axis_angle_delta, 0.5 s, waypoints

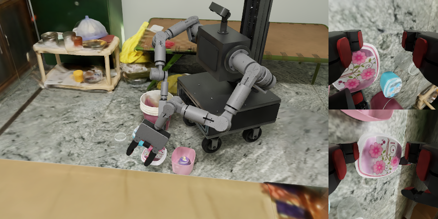R 456 151 168, 27 55 -79, 35 71 61, 106. L 620 202 160, 34 -28 -90, 68 -59 44, 106. Camera 911 1474 1402, -28 -78 -56, -94 34 0

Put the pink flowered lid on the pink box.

right position: -0.7 0.4 2.1; rotation: 0.16 -0.27 0.95 1.5
left position: -0.8 0.1 2.0; rotation: -0.57 0.43 0.70 0.6; gripper: 10.6
